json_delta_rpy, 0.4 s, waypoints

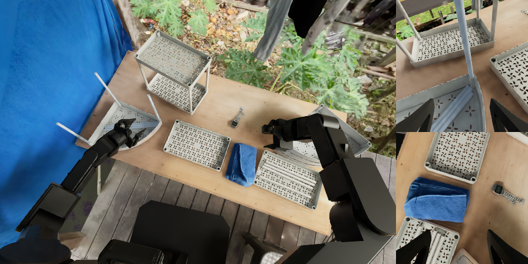R 496 -284 226, 0 50 -87, 99 15 8, 61. L 475 238 139, 80 -39 -45, -51 -84 -17, 60. Camera 191 -90 1026, 33 8 -94, 21 -98 -1

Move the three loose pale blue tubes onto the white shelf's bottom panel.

{"right": {"position": {"x": -9.9, "y": -63.3, "z": -4.3}, "rotation": {"roll": -11.0, "pitch": -1.5, "yaw": 2.6}, "grip": 0.53}, "left": {"position": {"x": 2.1, "y": 20.1, "z": 8.1}, "rotation": {"roll": 7.4, "pitch": 6.8, "yaw": -5.0}}}
